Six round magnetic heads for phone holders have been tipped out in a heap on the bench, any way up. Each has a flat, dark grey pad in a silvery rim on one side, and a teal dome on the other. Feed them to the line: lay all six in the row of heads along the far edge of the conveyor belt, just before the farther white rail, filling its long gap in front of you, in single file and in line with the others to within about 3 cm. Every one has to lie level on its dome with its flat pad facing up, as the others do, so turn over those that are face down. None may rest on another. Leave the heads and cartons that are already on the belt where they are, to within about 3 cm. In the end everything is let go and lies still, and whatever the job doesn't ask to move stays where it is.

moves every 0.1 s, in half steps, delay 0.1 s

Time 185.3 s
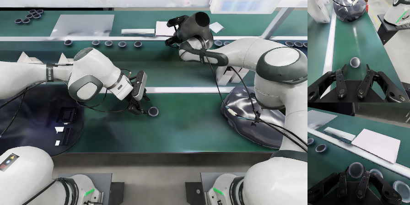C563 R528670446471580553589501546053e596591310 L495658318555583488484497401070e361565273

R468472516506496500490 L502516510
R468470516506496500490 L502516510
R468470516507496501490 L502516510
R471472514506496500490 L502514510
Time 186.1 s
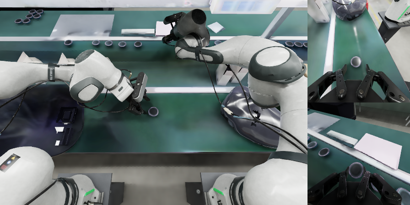C563 R523667449470578555588500548053e591591310 L495660319554583490483499401070e362564274

R506502497
R501502496
R500502494
R500500494
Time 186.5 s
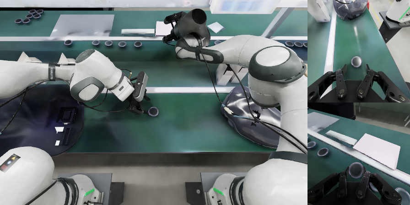C563 R524666449471578555588499548053e591591310 L495661320554584490484499401070e363564274

R500500494
R500500494
R500500494
R498500496
R498500496
R497498497
hold
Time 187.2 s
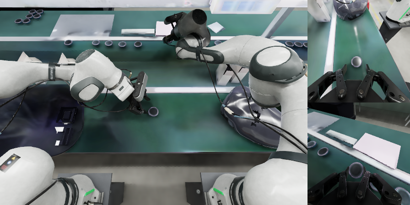C563 R524667448471578555588499548053e591591310 L495661320554584490484499401070e363564274

hold
hold
hold
hold
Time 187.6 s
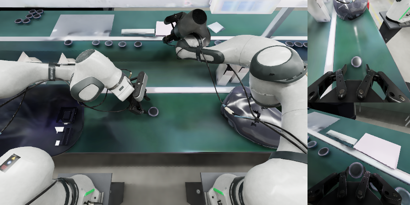C563 R523666448471578555588499548053e591591310 L495661320554584490484499401070e363564274

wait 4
R500508500 L501508499
R500514500 L506514497501500501500
R500524500 L513532498
R500534500 L520546497503500500500
R501540501 L527556498
R502542504 L530558501
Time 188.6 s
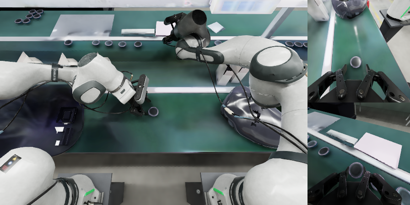C563 R523668448470579554588500548053e591591310 L496664318554584491484500401070e364565276

R503538508e475518501 L531554505
R505534513e472516501 L531548508
R505526515 L528540508
R500514517507500496490 L527534506
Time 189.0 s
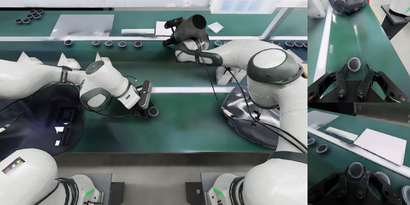C563 R523673446469579553588503547053e591593310 L499671318553584492483501401070e368566282

R499504518507498496490 L521526507
R499502516504498496490 L520522505
R499502516504498496490 L514516505
R499502516504498496490e473500502 L513514504
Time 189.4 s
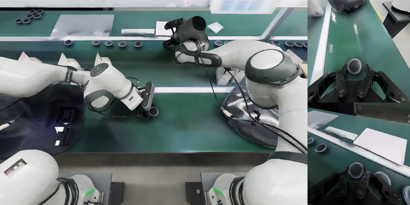C563 R524674447469579553588503547053e590593310 L501674318552585492483501401070e371567285

R499504513504500496490e476500502 L513512504
R499502510 L513510504
R500498506 L513510501
R503498503 L513510501
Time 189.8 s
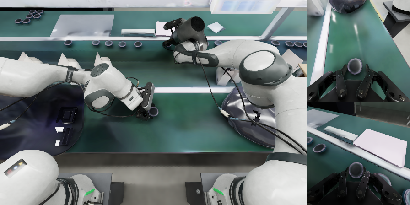C563 R523675448470578555588500548053e587594311 L501675318552585492483501401070e371567285

R506500500 L513508501
R506502497 L510506501
R501502496 L507502501
R500502494
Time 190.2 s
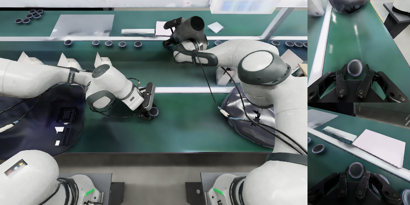C563 R524674449471578555588499548053e586594311 L503676318554584492484500401070e371570286

R498500496
R498500496 L496498502
R497500494 L494498500
R498500496 L496498499
R498500496 L496498499
R498500496 L496498499
L496498499
L496498499
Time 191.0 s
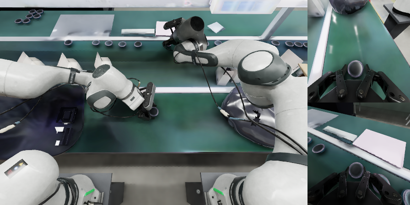C563 R523675449471578555588499548053e587594311 L503676318554583492484500401070e371571286

L496498499
L496498499
L496498499
L496498499
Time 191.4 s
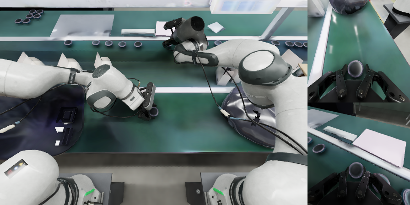C563 R523675448470578555588500548053e587593311 L503676318554583492484500401070e371571286

L496498499
L496498499
hold
hold
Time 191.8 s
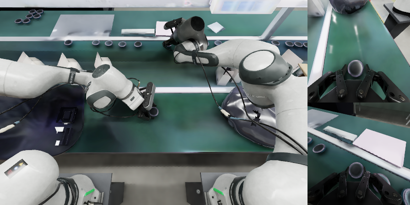C563 R523675448470578555588500547053e587593311 L503676319554584492484501401070e371570286

hold
hold
hold
R500500500500500500517 L500500500500498500460
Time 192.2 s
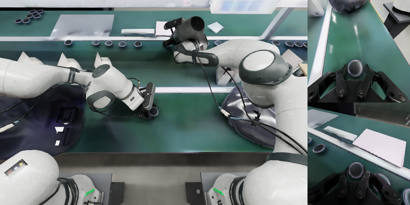C563 R523675448470578555588500548053e587593311 L503676318554584492484501401070e371570286

R500500500500500500517 L500500500500498500460
R500500500500500500517 L500500500500498500460
R500500500500500500511 L500500500500500500460
L500500500500500500460
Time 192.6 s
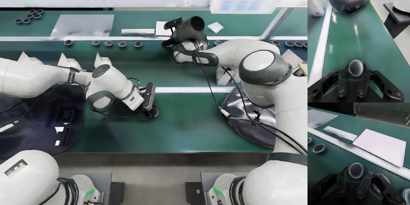C563 R523674448470578555588500548069e587593311 L503676318554584492484501401054e371570286

L500500500500500500460
L500500500500500500460
R500490500500494500500 L500488500
R500478500500488500500 L500478500
R500462489500474500500 L500454503
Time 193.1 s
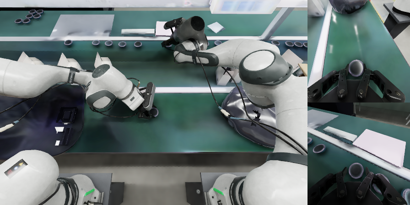C563 R523674448470578555588500548070e588593311 L503675318554584492484501401054e371569285

R501452479499464499500 L497434503
R504464435496456499500 L492434528500486506490
R504476394493452499500 L489444553502476510490
R505490356491448497500e631432467 L486470602503456514490
